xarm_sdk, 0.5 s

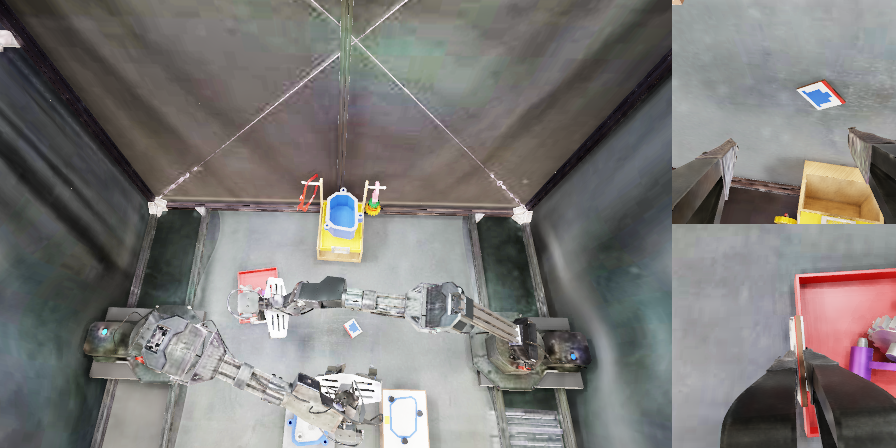R 66 212 77, -7 60 -80, 99 14 2, 2. L -64 -46 120, 46 -25 -85, 7 97 -25, 60. Camera -167 16 1135, 44 0 -90, 2 -100 1
right.set_servo_cartesian([66.2, 212.3, 77.0, 178.8, -37.0, 98.9])
right.set_gripper_position(25)
left.set_servo_cartesian([-63.6, -45.7, 120.4, -163.8, 27.9, -176.5])
left.set_gripper_position(693)

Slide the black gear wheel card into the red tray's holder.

right.set_servo_cartesian([66.9, 213.3, 71.3, 178.5, -37.0, 99.4])
right.set_gripper_position(0)
left.set_servo_cartesian([-63.5, -45.6, 120.4, -163.9, 27.9, -176.6])
